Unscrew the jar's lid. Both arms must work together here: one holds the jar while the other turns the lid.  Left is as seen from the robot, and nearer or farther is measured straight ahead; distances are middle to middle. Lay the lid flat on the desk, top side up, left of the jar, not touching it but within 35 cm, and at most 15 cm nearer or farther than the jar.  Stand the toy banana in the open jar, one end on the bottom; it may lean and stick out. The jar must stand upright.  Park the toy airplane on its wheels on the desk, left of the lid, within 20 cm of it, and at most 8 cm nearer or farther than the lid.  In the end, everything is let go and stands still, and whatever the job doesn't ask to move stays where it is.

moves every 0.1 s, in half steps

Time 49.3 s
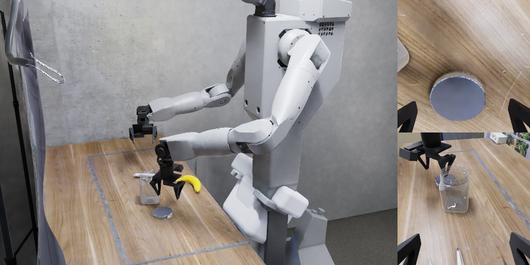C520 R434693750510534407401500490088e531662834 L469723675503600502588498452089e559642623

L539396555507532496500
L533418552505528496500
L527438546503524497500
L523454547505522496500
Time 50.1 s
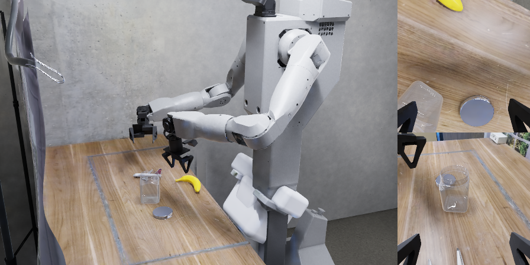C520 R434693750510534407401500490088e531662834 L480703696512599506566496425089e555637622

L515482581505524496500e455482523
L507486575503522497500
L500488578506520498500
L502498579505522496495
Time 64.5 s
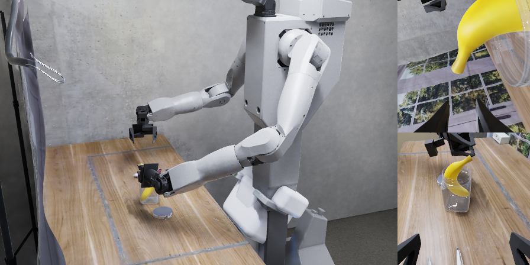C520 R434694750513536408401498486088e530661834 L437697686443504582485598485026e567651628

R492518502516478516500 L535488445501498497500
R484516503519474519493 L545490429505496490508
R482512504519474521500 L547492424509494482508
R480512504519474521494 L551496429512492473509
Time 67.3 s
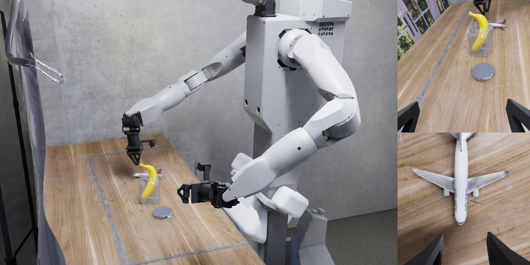C520 R426721751511599499494500400043e498642823 L491685609442531576582519554086e615614589

L518496471506496486500
Re490484507 L516498472505496490500
Re488482508 L514496477503496491500
R494496502 L511498482504496492500
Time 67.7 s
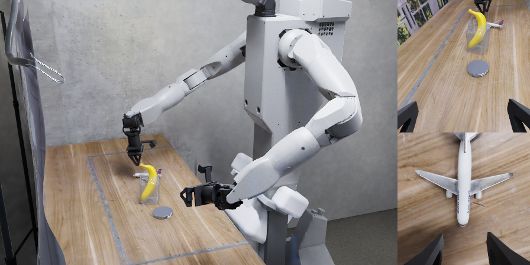C520 R426721752511599501495501400043e497640824 L494685606443532576582511556087e616613589

R494494500 L510496484504498492500
L512498484504498492500
R504504501 L510498480501496491500
R504504499e489484506 L509498482500498494500
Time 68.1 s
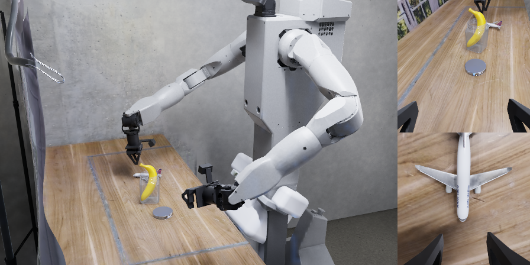C520 R426721751511599500494501400043e496640824 L495685604444533576582507557087e616613589

Re489484506 L506496487
R494494502 L502496493
R494494502 L501498497
hold
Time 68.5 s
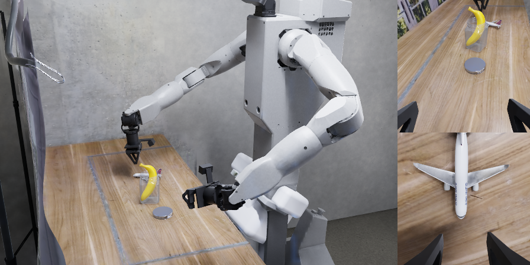C520 R425720751510599499494500400043e495638824 L496684603444534576582506557087e617612589

R506506500 L501498497
R504504499 L503498495
L501498497
hold
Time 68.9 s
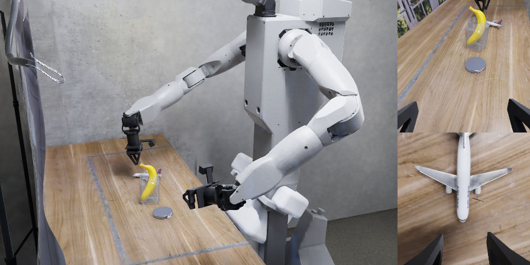C520 R425721752511599500494501400043e495638824 L496684602444534576582506558087e617612589

hold
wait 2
R502508499
R503516501
R504534505
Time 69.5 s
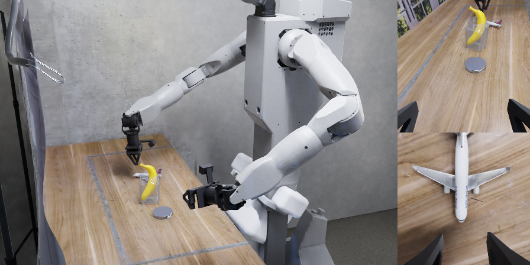C520 R425722751510599499493499400043e495638824 L496684602444534576582506558087e617612589

R506550506500502500500
R509558503
R515558501e501508485
R511542501e496502489
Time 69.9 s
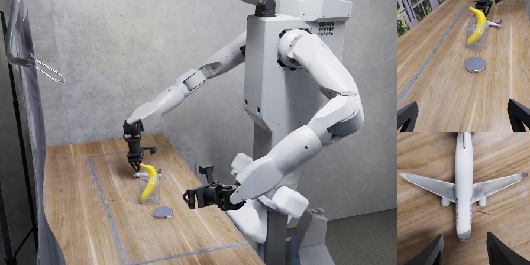C520 R428733752511599499493500400043e496640822 L496684602444534576582506558087e617612589

R505530503
R492514496
R496516499
R501518497
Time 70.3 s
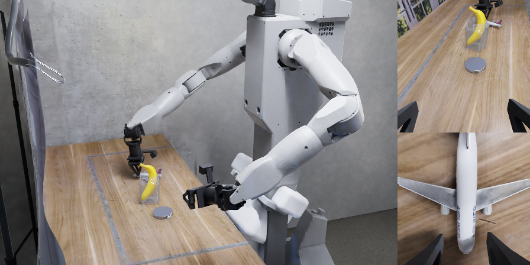C520 R427736752511599498492499400043e496641821 L496684602444534576582506558087e617612589

R503514497
R504514499e492494494
R503516501e492492494
R499514504
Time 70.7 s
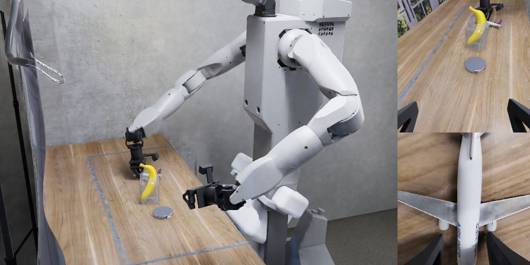C520 R429740753511599500494501400043e495641820 L496684602444534576582506558087e617612589

R493504498
R495502497
R499502496
hold
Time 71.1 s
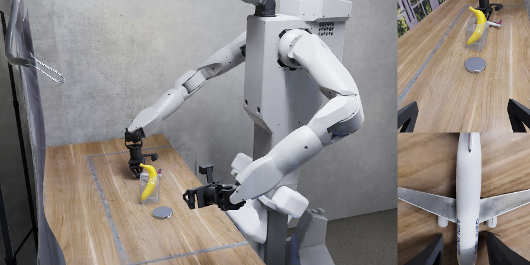C520 R428740753511599499493500400043e495641819 L496684602444534576582506558087e617612589

hold
hold
R501502497500500500460
R500500500500502500460
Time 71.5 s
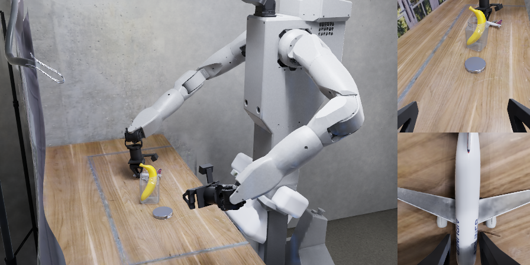C520 R428740752511599499493500400023e495641819 L496684602444534576582506558087e617612589

R500500500500500500471
R501500502500500500482
R501500502500500500483
R501500502500500500482
R500488500
R500478500
R503450497
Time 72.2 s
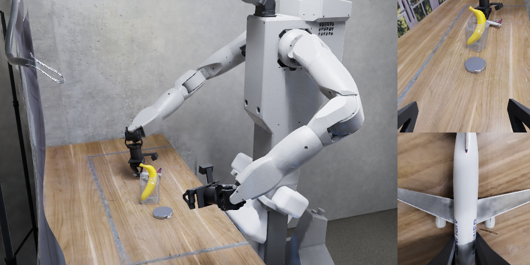C520 R428738752511599500493501400018e495640820 L496684602444534576582506558087e617612589

R505426496500502500490
R519430479500508500490
R531448467499510503490
R553472456498510501490
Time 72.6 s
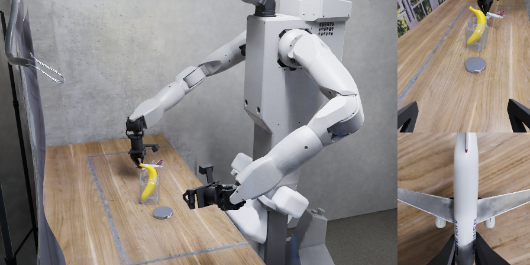C520 R431725748509600499486500401018e495637825 L496684602444534576582506558087e617612589

R566484450499510498490
R570490455501510497490
R565486454499510498490
R564484450499510498490
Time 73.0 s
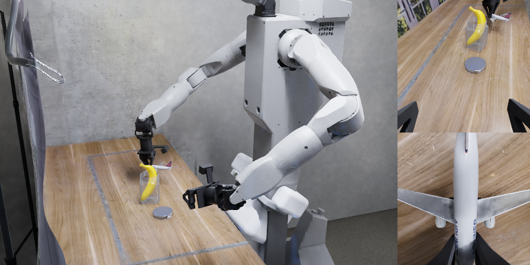C520 R443723739510600498479500402018e497639826 L496684602444534576582506558087e617612589

R560482451499510498490
R561482449500510500490
R563482448497510499490
R563484448497510499490
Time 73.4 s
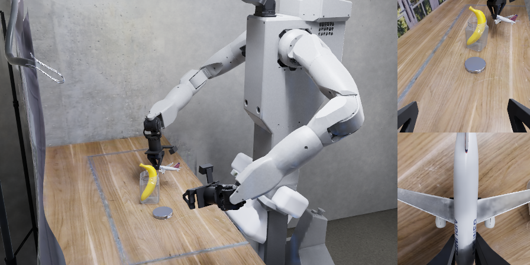C520 R454719730509600497471500404018e498641825 L496684602444534576582506558087e617612589

R561484449499510498490
R561484447499510498490
R560484443499510498490
R556486440500512500490
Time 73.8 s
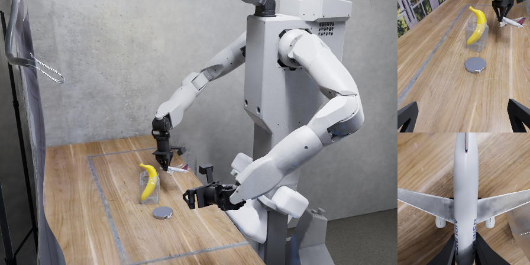C520 R464716720510599496462500408018e499644821 L496684602444534576582506558087e617612589

R553486437500512500490
R550490432497510499490
R546492428497510499490
R540496428500512500490
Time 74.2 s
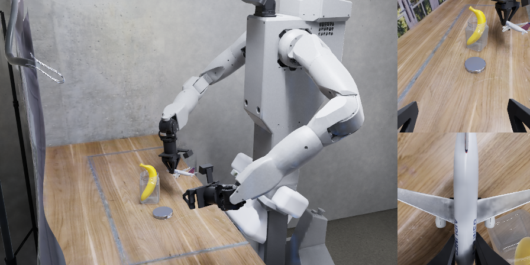C520 R472714708509599495454499411018e500648813 L496684602444534576582506558087e617612589

R535496426500512500490
R527498420499512498490
R521504422499512498490e491506432
R515506422500512500490e490502430
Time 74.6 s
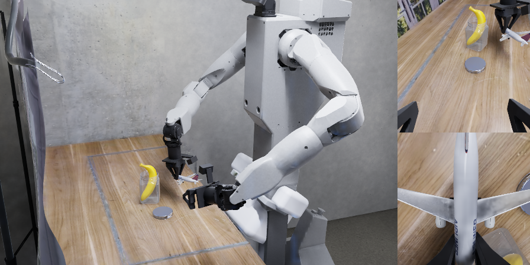C520 R478715694509599495446500416018e500651801 L496684602444534576582506558087e617612589

R505502418500510500490
R498498415498512501490
R498502415498512501490
R500504416498512501490
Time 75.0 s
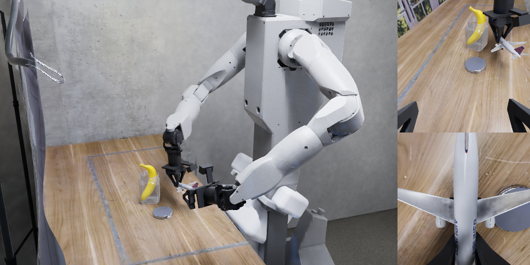C520 R478717679509599494439501421018e501652787 L496684602444534576582506558087e617612589

R499508418498512501490
R497506417498510501490
R497506417500510500490
R497504417500512500490
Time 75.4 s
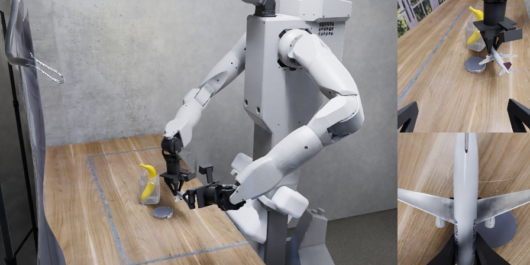C520 R477719665509599494432501426018e503652772 L496684602444534576582506558087e617612589

R498504415498512501490
R499508416498510501490
R500514420498510501490
R502530432500508500490
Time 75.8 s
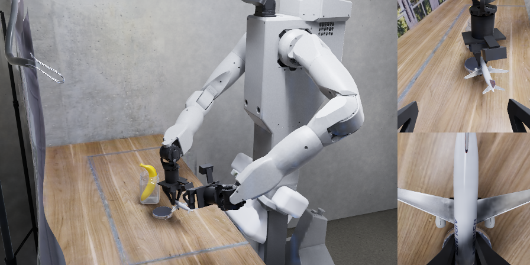C520 R476723650507599492427500432018e507651757 L496684602444534576582506558087e617612589

R501542445500508500490
R504530467
R506530486
R501536496
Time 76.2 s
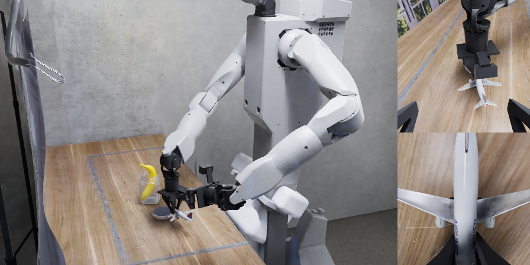C520 R475729644506599492425499434018e511650747 L496684602444534576582506558087e617612589

R498542501
R505536503
R508526498e503496491
R506518494e499494492
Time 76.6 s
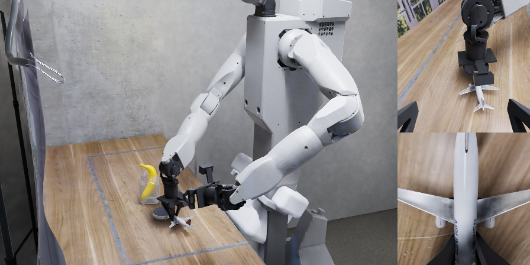C520 R476736645507599493425500434018e513650745 L496684602444534576582506558087e617612589

R503514497
R496510495
R499510496
R501510496
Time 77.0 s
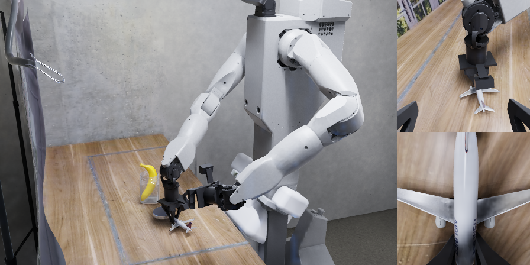C520 R475739645506600493425500434018e514650744 L496684602444534576582506558087e617612589

R503510495
R505506494
R505502494
R503500497
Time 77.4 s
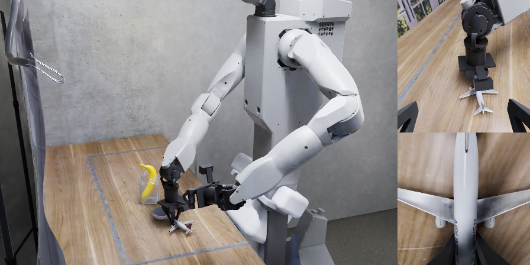C520 R475740645506600492425500434018e515650742 L496684602444534576582506558087e617612589

R503500497
hold
R501500497500500500524
R502500499500500500524
R502500499500500500521
hold
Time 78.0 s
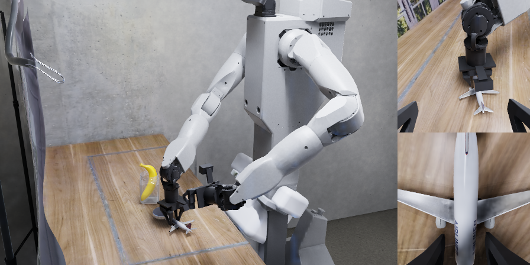C520 R475740645506600492425500434040e515650742 L496684602444534576582506558087e617612589

hold
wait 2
R500490500
R500478500
R501452502
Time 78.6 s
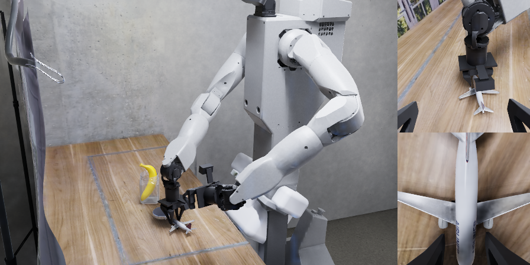C520 R477737644507599492425500434040e514650744 L496684602444534576582506558087e617612589

R494434506
R491416511499500503505
R496406514499500503505
R513398521500500500515
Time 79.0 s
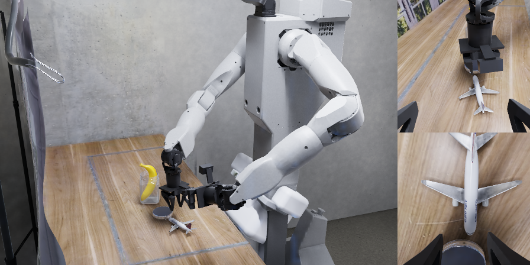C520 R478721645508599492425500434046e507649752 L496684602444534576582506558087e617612589

R526396528501500502512
R531398530499498503519
R532404534501498502513
R521432527501500502512
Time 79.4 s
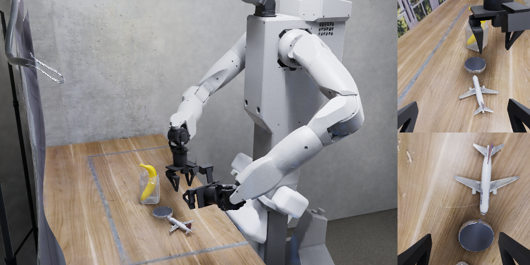C520 R485702650508599492425501434067e500647761 L496684602444534576582506558087e617612589

R512452517501500502505
R503478510
R500494506
R497500503
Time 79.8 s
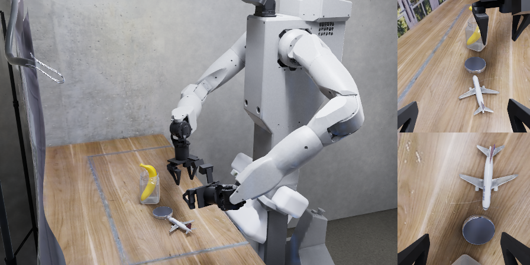C520 R486697652508599491425500434071e498645764 L496684602444534576582506558087e617612589

R497500503
hold
hold
hold
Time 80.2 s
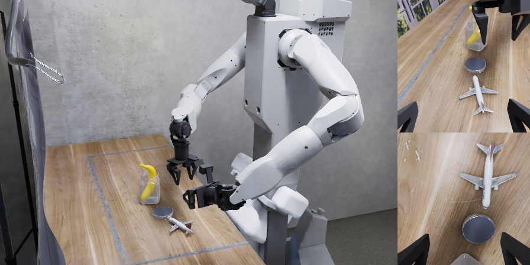C520 R486697652507599492425500434071e498645764 L496684602444534576582506558087e617612589

hold
hold
hold
hold
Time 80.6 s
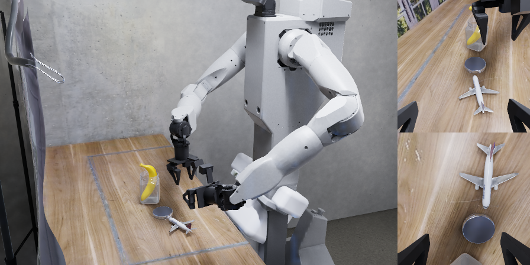C520 R486697652507599492425500434071e498645764 L496684602444534576582506558087e617612589

hold
hold
hold
hold
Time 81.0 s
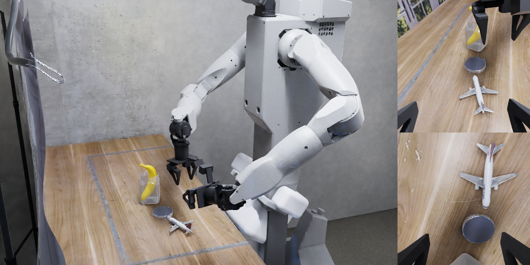C520 R486697652507599492425500434071e498645764 L496684602444534576582506558087e617612589

done
